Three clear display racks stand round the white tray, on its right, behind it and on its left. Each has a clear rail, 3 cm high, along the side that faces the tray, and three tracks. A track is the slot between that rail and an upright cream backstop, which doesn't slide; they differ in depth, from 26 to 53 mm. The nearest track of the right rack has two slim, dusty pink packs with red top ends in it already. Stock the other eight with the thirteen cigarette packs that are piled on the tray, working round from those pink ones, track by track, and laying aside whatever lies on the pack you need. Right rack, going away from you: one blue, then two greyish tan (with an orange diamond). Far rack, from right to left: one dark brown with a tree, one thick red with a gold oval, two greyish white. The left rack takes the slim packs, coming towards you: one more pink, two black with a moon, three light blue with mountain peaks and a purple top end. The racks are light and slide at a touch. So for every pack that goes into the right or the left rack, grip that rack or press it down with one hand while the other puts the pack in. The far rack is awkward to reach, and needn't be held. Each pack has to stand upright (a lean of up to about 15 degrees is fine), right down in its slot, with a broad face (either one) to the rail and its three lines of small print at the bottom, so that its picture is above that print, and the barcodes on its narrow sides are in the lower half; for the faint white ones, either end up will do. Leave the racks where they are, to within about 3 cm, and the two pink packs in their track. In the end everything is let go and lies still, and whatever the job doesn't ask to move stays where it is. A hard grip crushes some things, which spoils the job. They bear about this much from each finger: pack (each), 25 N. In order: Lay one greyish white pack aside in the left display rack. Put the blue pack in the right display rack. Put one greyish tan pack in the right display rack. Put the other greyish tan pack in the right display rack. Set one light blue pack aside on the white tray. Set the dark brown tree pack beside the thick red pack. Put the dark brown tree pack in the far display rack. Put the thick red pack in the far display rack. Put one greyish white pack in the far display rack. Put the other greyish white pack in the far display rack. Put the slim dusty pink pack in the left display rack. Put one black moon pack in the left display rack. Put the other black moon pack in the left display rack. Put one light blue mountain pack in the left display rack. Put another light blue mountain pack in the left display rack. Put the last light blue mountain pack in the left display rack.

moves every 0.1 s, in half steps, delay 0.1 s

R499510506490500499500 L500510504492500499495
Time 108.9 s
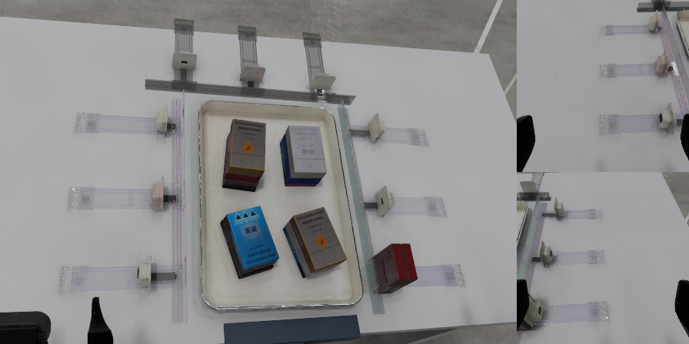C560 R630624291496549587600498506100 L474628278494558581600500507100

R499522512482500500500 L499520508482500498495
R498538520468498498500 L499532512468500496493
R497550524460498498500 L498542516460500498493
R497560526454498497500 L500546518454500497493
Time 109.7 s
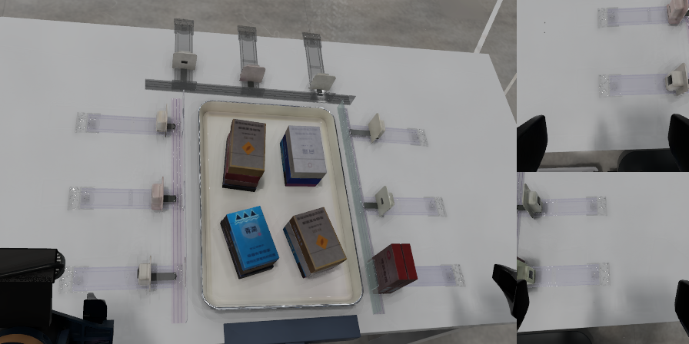C560 R629639297496579561600498509100 L474639282497585553600500506081

R471552563486470496495 L525476579485504494500
R471540563496468498493 L522468577494504497500
R475550543492472499493 L528464576500504496500
R479564526486476498493 L536460574505504494500
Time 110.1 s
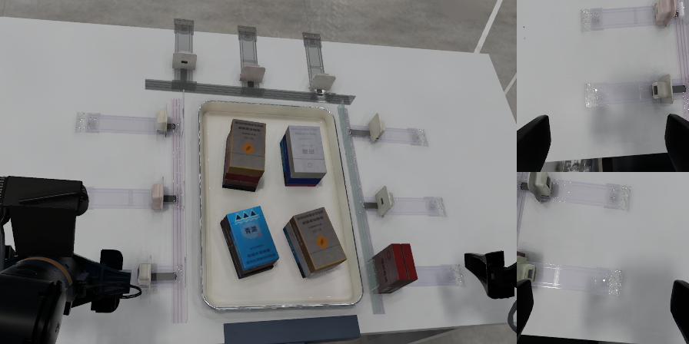C560 R625648306489585551597498524092 L478637292501590543600498503078

R483576512482478500493 L540456577507504493500
R489552509488486501493 L528468555507502495500
R490554503490482499493 L534472552505504494500
R488566499490480497493 L546472555503504494500
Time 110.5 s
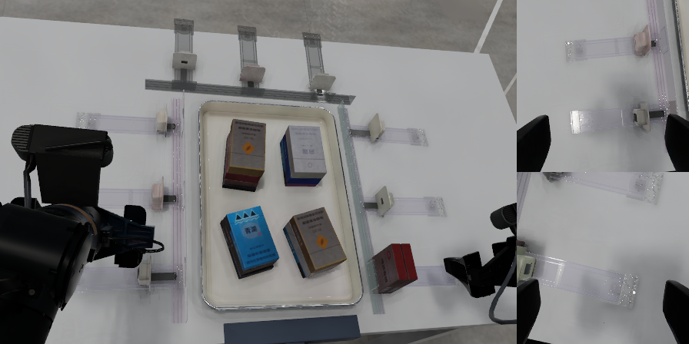C560 R622658308483590541593501536082 L483631302505589545600495500078

R489582495486474496493 L557468567503504492500
R492558497492482497493 L541476551503502494500
R496528502498490500493 L545484547499502494500
R500508504500498500493 L555492548495502493500
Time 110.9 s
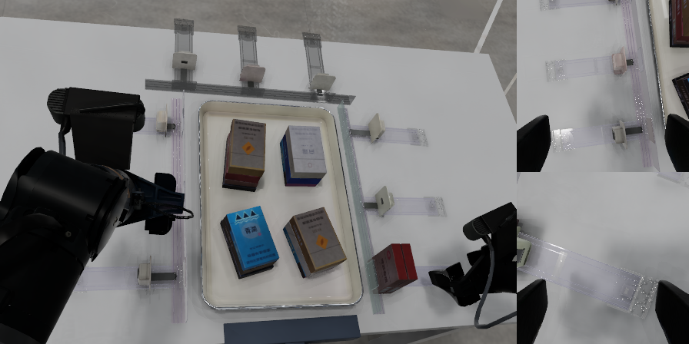C560 R620669307481592533589502546072 L490628310509589545600491498078

R500502504500500500493 L570492556493502493500
R502502502500500500493 L576502555489500493500
R502502502500500500493 L579510551487500494500
R500502502500500500493 L579516547485500494500
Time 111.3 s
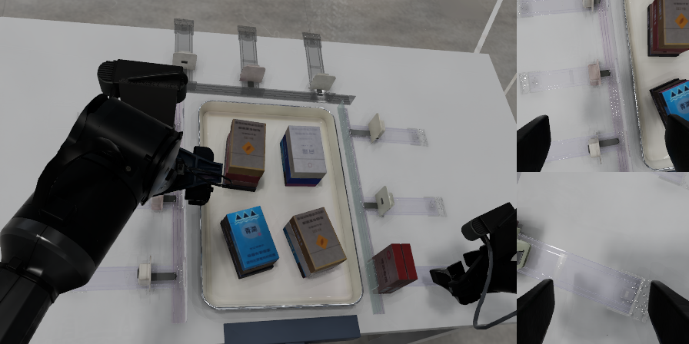C560 R620669307480592533588502547062 L501628318512591539599488497078

R500502500500500500493 L555512530488500497500
R500500500500500500493 L555518526486498498500
R500500500500500500493 L563524527484496498500
R500500500500500500493 L575532533482496498500
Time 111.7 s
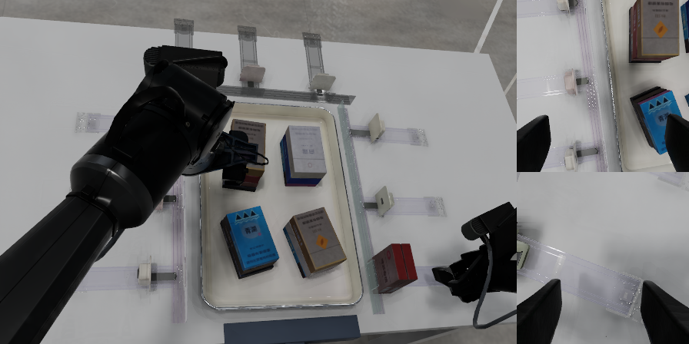C560 R620669307480592533588502547052 L510631324512594533599488497078

R500500498500500500493 L579536535484496498500
R500500500500500500493 L579538533486496500500
R500500500500500500493 L579538533488496501500
R500500500500500500493 L576538537492494501500
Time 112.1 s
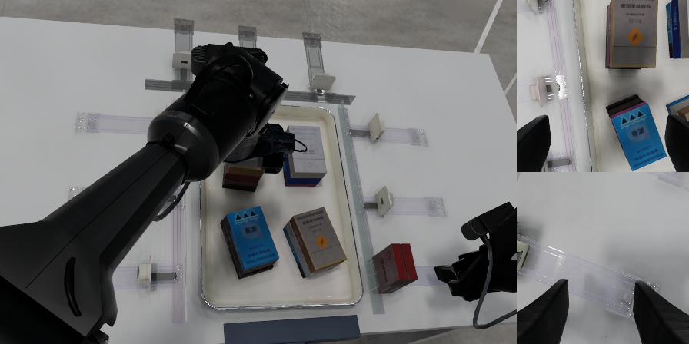C560 R620669307480592533588502547042 L522637330512596525599488500078

R500500500500500500493 L574536539496494502500
R500500500500500500493 L574536541498494502500
R500500500500500500493 L571536544
R500500500500500500493 L569536546504494502500
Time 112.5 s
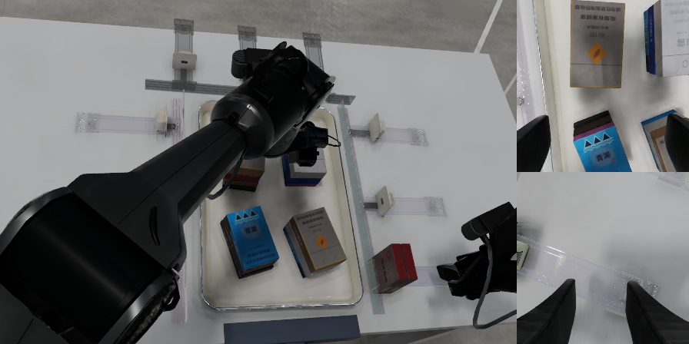C560 R620669307480592533588502547032 L534644337511597523599488503078

R500500500500500500493 L569534548506494503500
R500500500500500500493 L569536548508494503500
R500500500500500500493 L565534546508496503500
R500500500500500500493 L558532541508496503500
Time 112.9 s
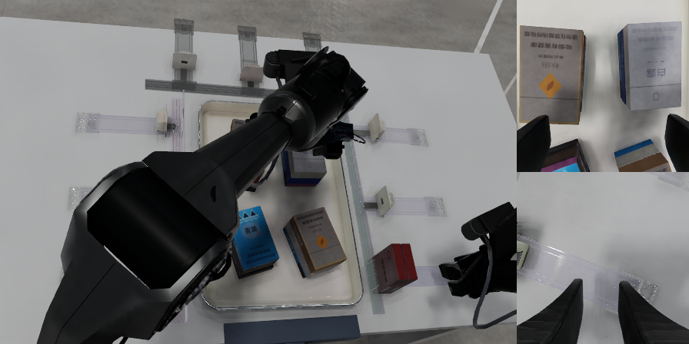C560 R620669307480592533588502547022 L545650344509596525599490505078

R500500500500500500493 L547526533508496503500
R500500500500500500493 L533526526506496503500
R500500500500500500494 L524524521504496504500
R500500500500500500495 L520522516
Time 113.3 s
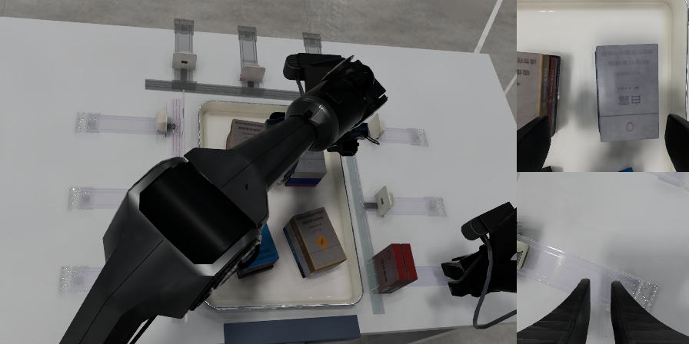C560 R620669307480592533588502547012 L552655350507596529599491507078

R500500500500500500495 L517520512
R500500500500500500495 L515516510500498504500
L513514510
L511512507
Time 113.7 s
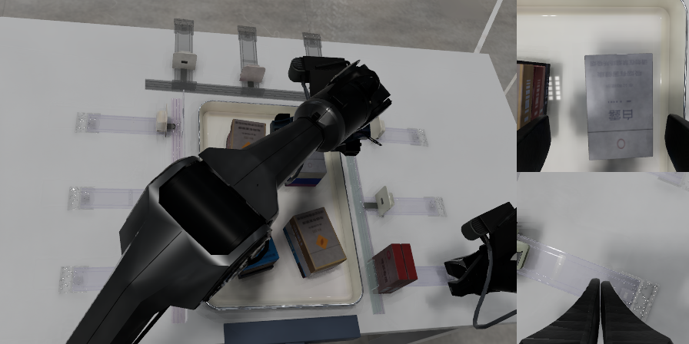C560 R620669307480592533588502547000 L555659352506595529599492508078

L511514507502498504500
L511512507
L508508503
L504504500
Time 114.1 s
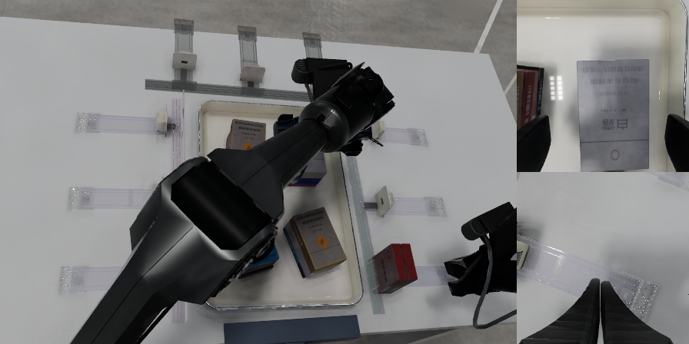C560 R620669307480592533588502547000 L556661353504596529599493508078

hold
hold
hold
hold
hold
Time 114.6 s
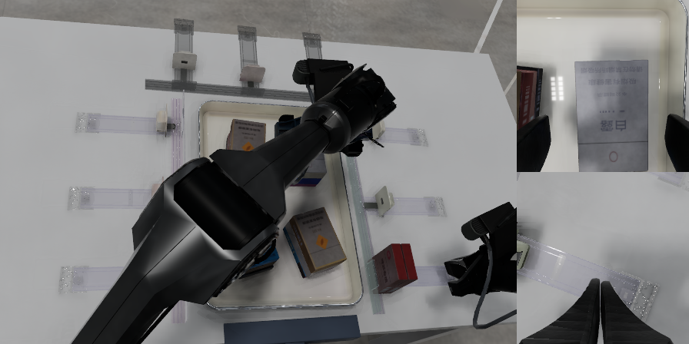C560 R620669307480592533588502547000 L556661353504595529599493509078

hold
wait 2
L504520502498498502500
L507538507496496504500
L507546507496498504500
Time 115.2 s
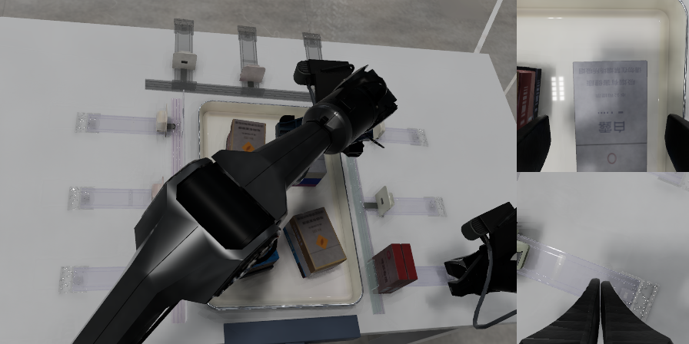C560 R620669307480592533588502547000 L557662353503596529599494509078

L503542506496498504500
L502524504
L500508502
L500500502500500500495
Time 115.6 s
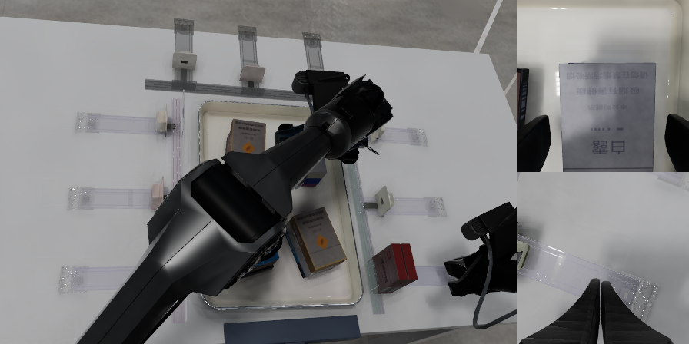C560 R620669307480592533588502547000 L557669354501596527599496510078

L500498502500500500495
L500498502500500500493
L500498502500500500493
L498500500500500500493
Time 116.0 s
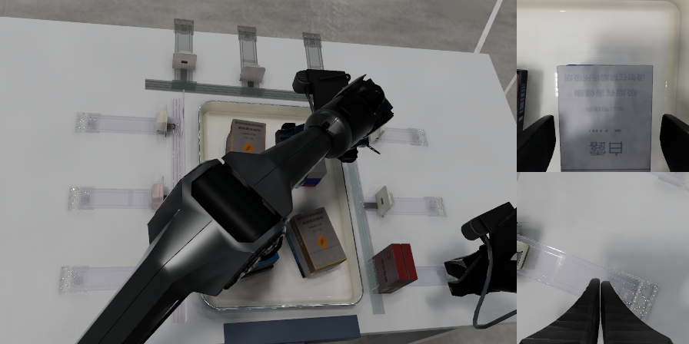C560 R620669307480592533588502547000 L558669354501596527599496510070

L498500500500500500493
L498500500500500500493
L498502500500500500493
L498502500500500500493
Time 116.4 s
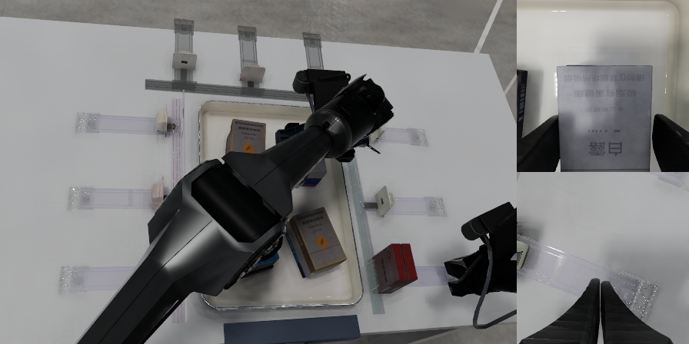C560 R620669307480592533588502547000 L558668354501596527599496510059

L498500500500500500493
L496500498500500500493
L496500500500500500494
L498500500
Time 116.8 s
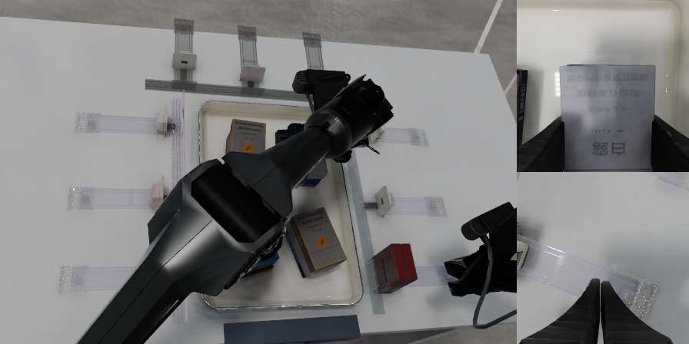C560 R620669307480592533588502547000 L558669354501596527599496510050

hold
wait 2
R496508500 L496478502502502498495
R494518499 L494456503504504498506
R494524499 L479436512508512501500
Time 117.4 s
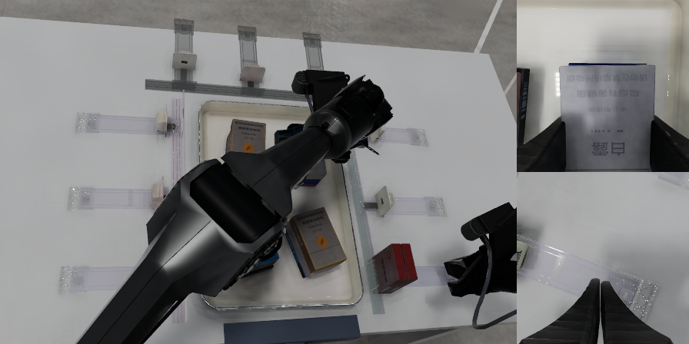C560 R620670307480592533588502547000 L557668354501596527599496510049

R496524502 L466420520512520503500
R498518504 L459424524512522503500
R498518504 L449430528511526507500
R498518502 L441436528511528511500
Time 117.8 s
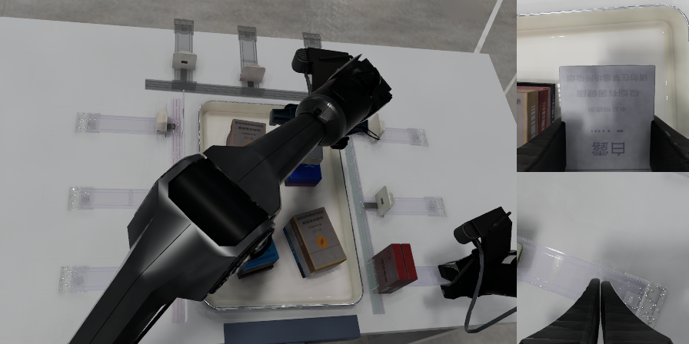C560 R620673307481592533589502545000 L553657356503595531600497500049

R498518500 L439440527511530513500
R498516500 L435442527508532515500
R498514502 L431444526506532515500
R500512502 L433448525506530515500
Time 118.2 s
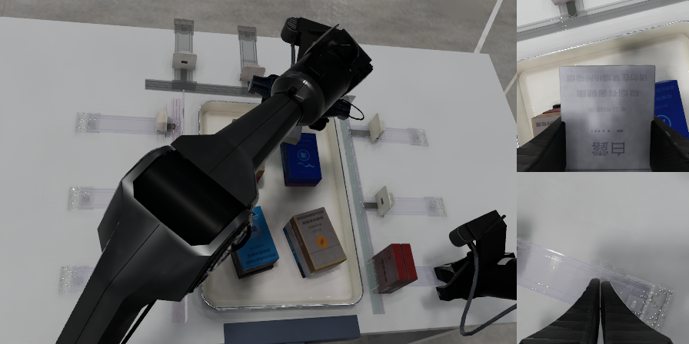C560 R619676307480592533589502545000 L543649361502594535599504484049

R500510502 L429454522505532513500
R498510500 L427458522501532512500
R498508500 L429462520499532512500
R498508496 L427468520497532508500
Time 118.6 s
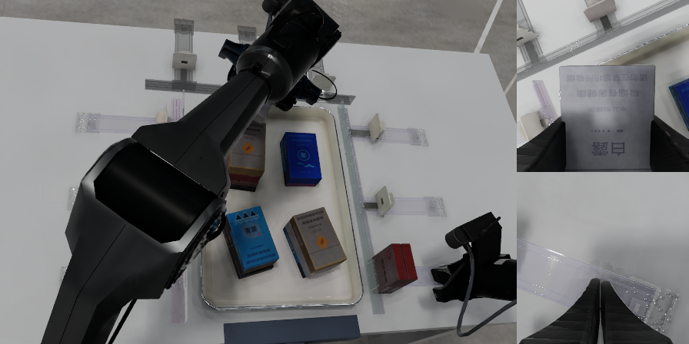C560 R619678307480593532589503546000 L531643365500594535594513467049

R499510494 L428472518496534504500
R499510492 L433476519496534500500
R499510490 L432486516496536498500
R498512484 L430494514494538495500
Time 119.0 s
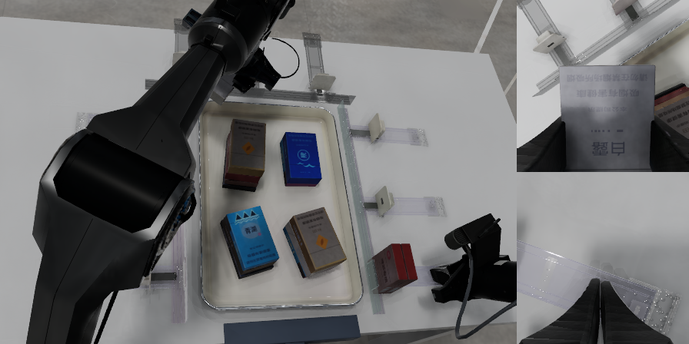C560 R619679307480592534589502545000 L518640368503595532586514451049

R498512482 L442496514496534496500
R498512482 L440502511497536494500
R500510482494498499500 L437510509497538492500
R500510482494498499500 L451510505499534492500
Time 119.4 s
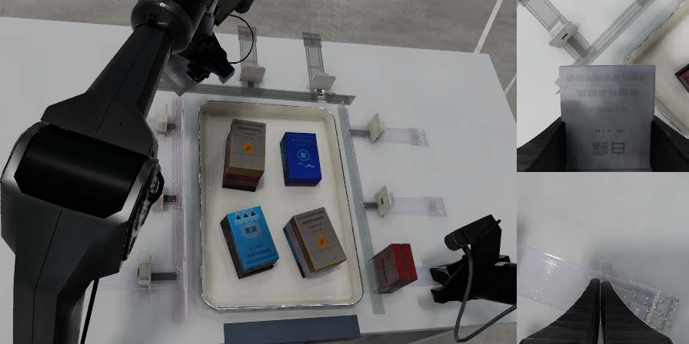C560 R619679307480591536589501545000 L506642369509596526576510435049

R498510482494498501500 L450518500501534494500
R498510482494498501500 L450528496501536494500
R498510482492496499500 L462522496501532494500
R498510482492498499500 L461528490501534494500
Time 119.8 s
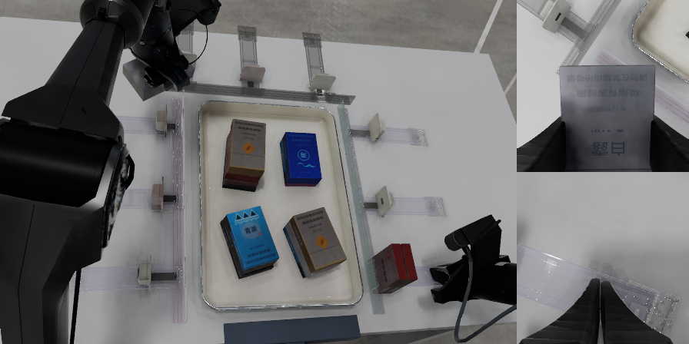C560 R619679307480591536589501546000 L497647367516597519562505422049

R498510482492498501500 L460536483500534496500
R498510482492498501500 L466538482500532496500
R498510482494496501500 L468540476500532496500
R498510482494498501500 L469542470500534496500
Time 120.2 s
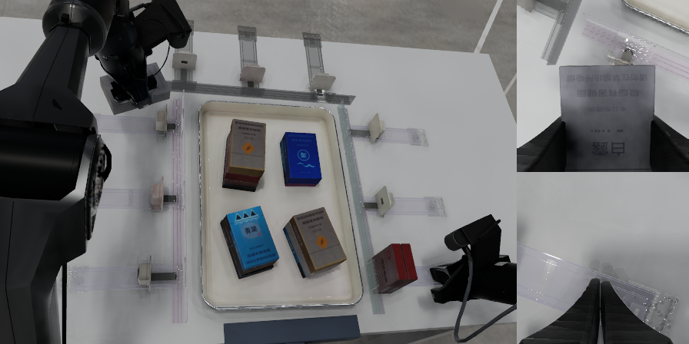C560 R619679307481591536589501546000 L489654362520597513547502412049

R498508484494498499500 L471542469500532496500
R500508486 L474544465500532496500
R500508486 L478546461500530496500
R498508486 L480546460500530496500
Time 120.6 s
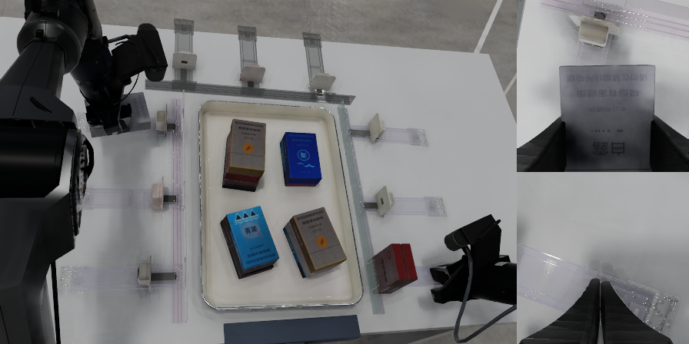C560 R619679307481591536589501546000 L484663354523597505530498405049

R498508486 L487528474502520496500
R498508486 L492524481502516496500
R500508486 L496522485502514496500
R500508486 L496524485503512494500
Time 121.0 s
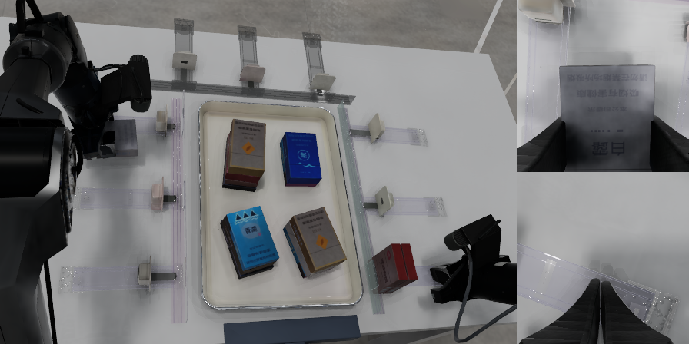C560 R619679307481591536589501546000 L481670348525597500518496402049

R498508486 L495522487503510494500
R497506488 L497520492502508496500
R497506488 L500514498502504496500
R498508486 L504514502
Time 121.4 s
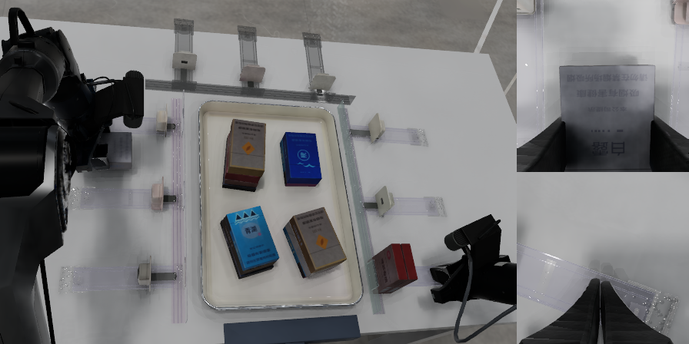C560 R619679307481591536589501546000 L480674344525597499511496401049

R498508486 L504516504
R500508486 L504518502500500496500
R498508486 L504522502
R498508486 L504522502
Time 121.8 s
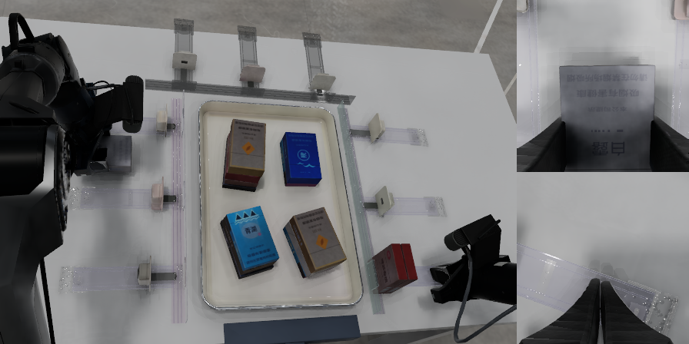C560 R619679307481591536589501546000 L480675344526597499510497401049

R500508486 L504518502
R498506486 L504512504
R497506488 L504508504
R497508488 L504506504
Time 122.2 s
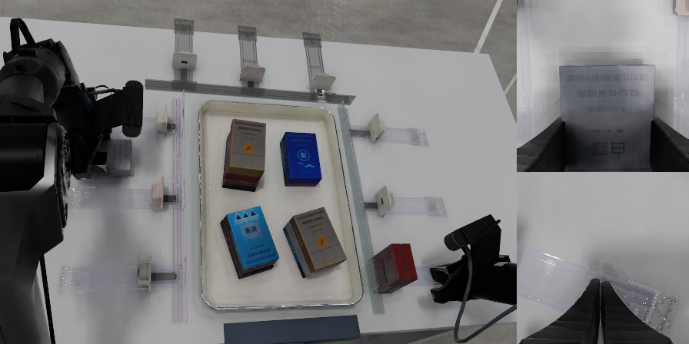C560 R619679307481591536589501546000 L480677344526597499510496401049

R498508486 L504506504
R498508486 L504506504
R498508486 L504504504
R498506486 L502502504
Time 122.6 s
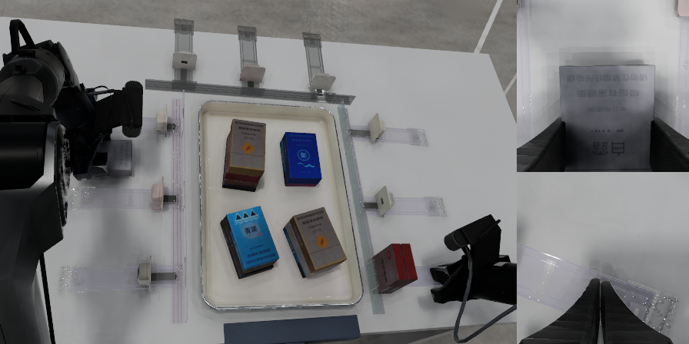C560 R619679307481591536589501546000 L480678344527596499510496401049

R498508486
R497508488
R499506488
R498506486
R498508486494498501500
R498508486
R498508486 L502500502500502500525
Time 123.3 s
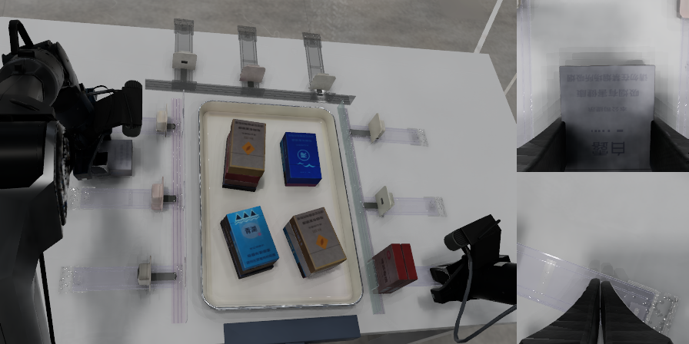C560 R619679307481591536589501546000 L480678344527596499511496401049

R498508484 L500500500500502500525
R500508486 L500498500500500500515
R498508486 L500496500
R498508484
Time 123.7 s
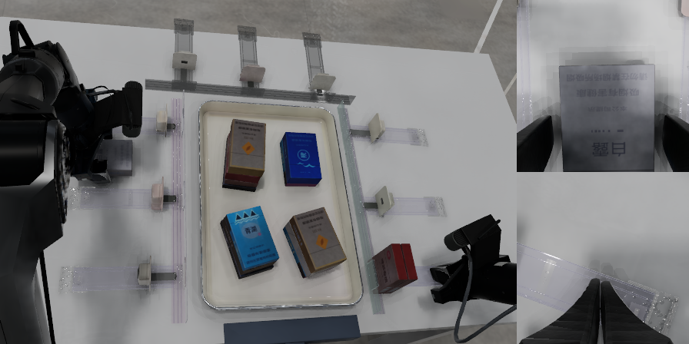C560 R619679307481591536589501546000 L480679344527596499510496401074

R498508484
R498508486
R498508486 L496472500
R498508486 L492448499502502502500
R498508486 L498424502505512509500
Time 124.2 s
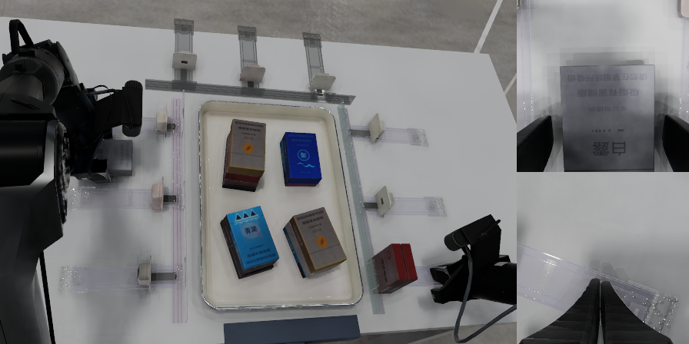C560 R619679307481591536589501546000 L480677344528596499510496401074

R498508484 L504412502508522515500
R498508484 L517424506512530521500
R498508486 L531438508511536523500
R498508486 L543452511513540524500
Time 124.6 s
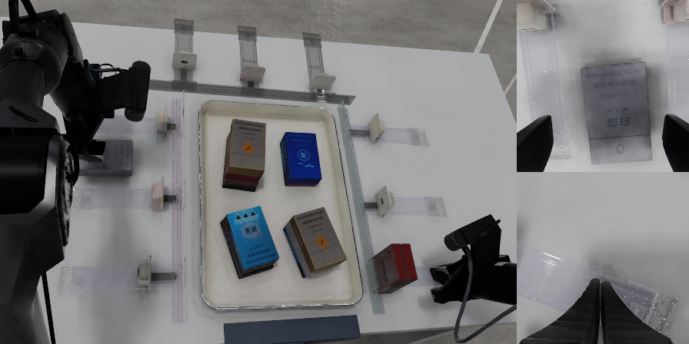C560 R619679307481591536589501546000 L481665346521598502499502400074

R498508484 L549456512513540524500
R498508486 L555456514515542524500
R498508486 L560456517517544524500
R498508484 L566458518516544522500
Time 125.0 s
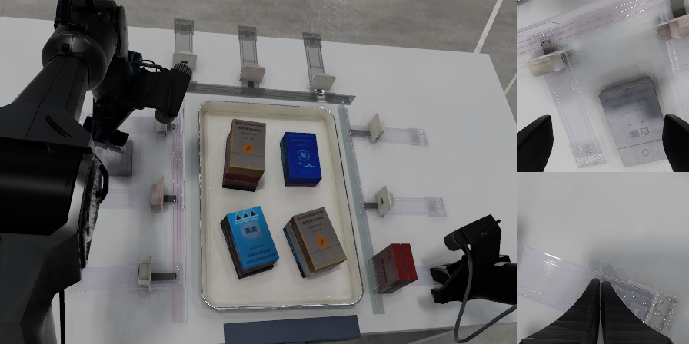C560 R619679307481591536589501546000 L490659348511599506477509403074

R498508484 L573458516516544520500
R498508486 L551468510511530513500
R498508486 L554470506511530513500
R498508484 L560470507511532513500
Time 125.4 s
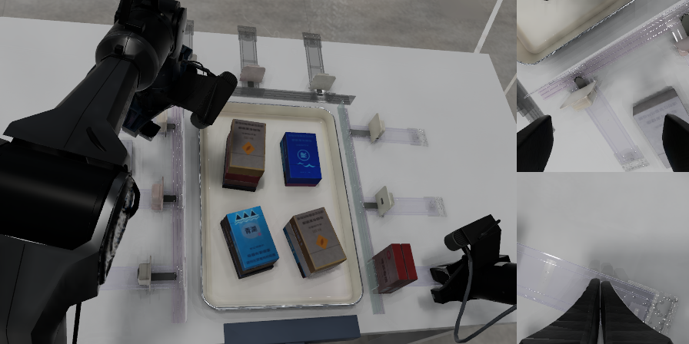C560 R619679307481591536589501546000 L501654351505599512456513411074

R498508486 L556472506511530513500
R498508486 L564474503511530513500
R498508484 L568476500510532515500
R498508484 L564480499509530513500
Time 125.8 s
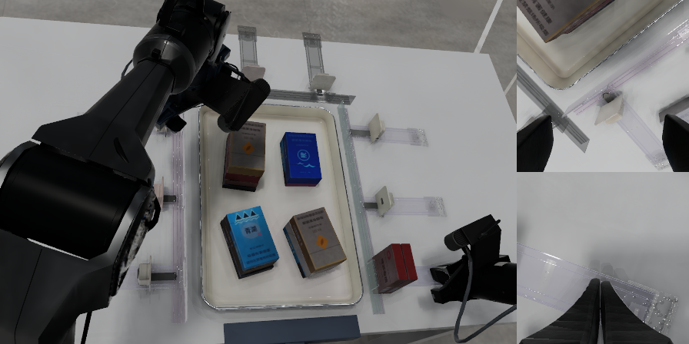C560 R619679307481591536589501546000 L511650352503598518442516420074

R498508486 L569488498508532515500
R498508486 L573494494508532515500
R498508486 L567496493506530515500
R498508486 L570500490506530515500
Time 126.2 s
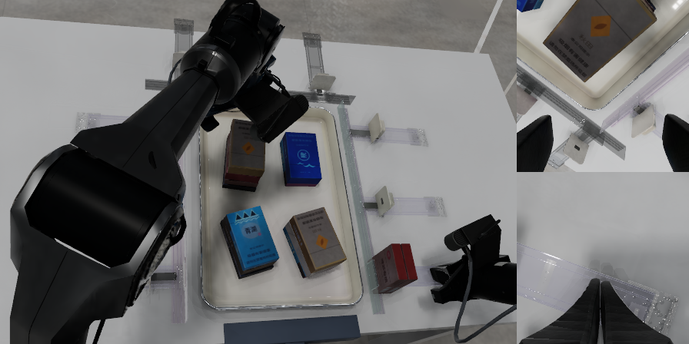C560 R619679307481591536589501546000 L524647351501597523429517432074

R498508484 L572504488508532517500
R498508484 L564506487508530517500
R498508484 L566514485510532517500
R498508486 L568520484510534519500
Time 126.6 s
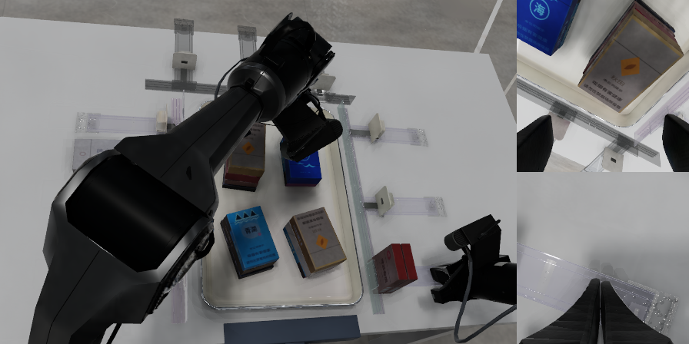C560 R619679307481591536589501546000 L535648349499596527417514445074

R498508486 L556520486510528517500
R498508486 L558526484510530517500
R498508484 L560532485512534517500
R498508484 L552530488511528513500
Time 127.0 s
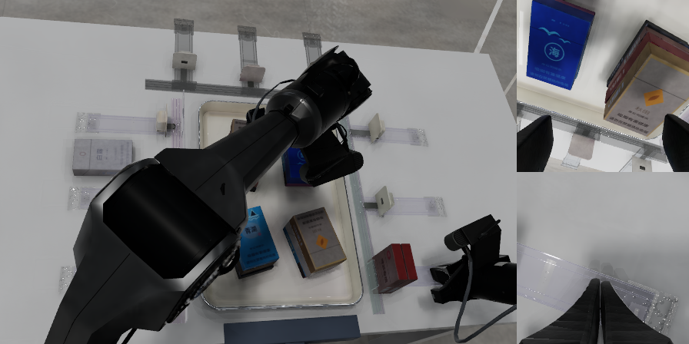C560 R619679307481591536589501546000 L545651345495595530409508460074

R498508486 L550540485511530513500
R498508486 L544544485510528515500
R498508484 L542548483510528515500
R498508484 L530538487507522513500
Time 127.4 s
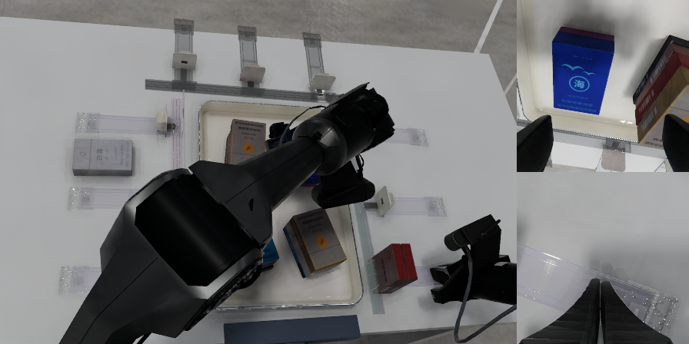C560 R619679307481591536589501546000 L553657342495593536403505474074

R498508486 L519536492505518511500
R498508486 L512534497505514509500
R498508486 L510534497505512509500
R498508484 L508532497503512508500
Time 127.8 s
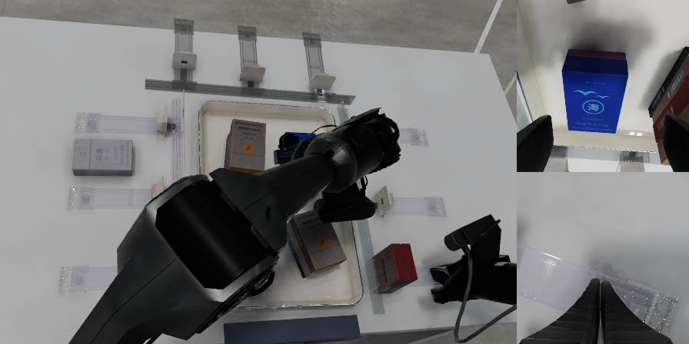C560 R619679307481591536589501546000 L556662341495592538402502482074

R498508484 L506528497503510506500
R498508486 L506526497503510506500
R498508486 L506526497503508506500
R498508484 L506524497503508506500
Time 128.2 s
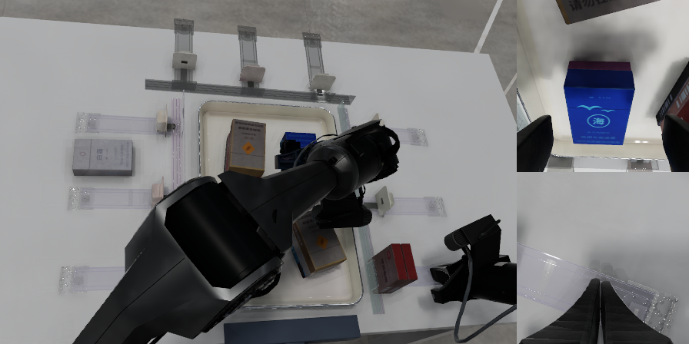C560 R619679307481591536589501546000 L558665340494592539401500486074

R498508486 L504522496504508504500
R498508486 L502516498502506504500
R498508484 L500512498
R498508484 L500510498
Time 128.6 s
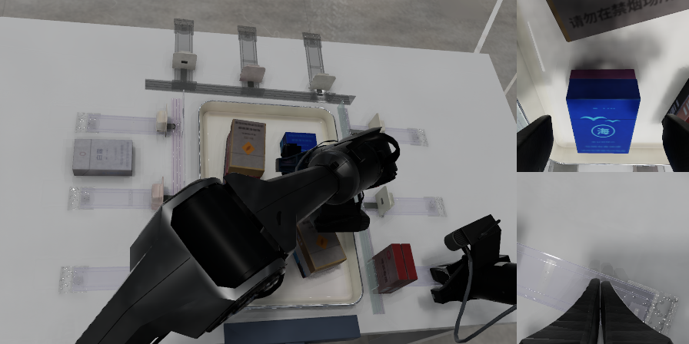C560 R619679307481591536589501546000 L558668340495591540401499489074

R498508486 L500506498
R498508486 L500506498
R498508484 L500506498
R498508486 L500506498
R498508486 L500504500
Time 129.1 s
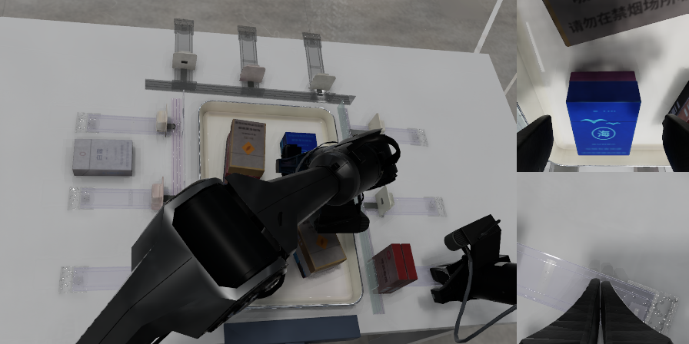C560 R619679307481591536589501546000 L558668340494591540401498489074

R498508484
R498508486
R498508484
R498508486
R498508486
R498508484 L502520504
R498508486 L505538511
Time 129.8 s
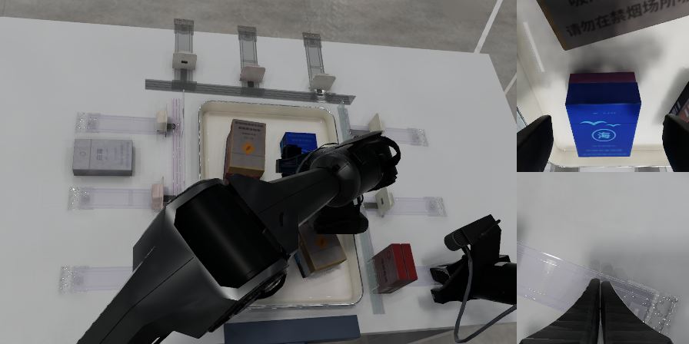C560 R619679307481591536589501546000 L558669340494591541401498490074

R498508484 L505542513
R498508484 L500538514
R498508486 L499520512
R498508486 L497506510
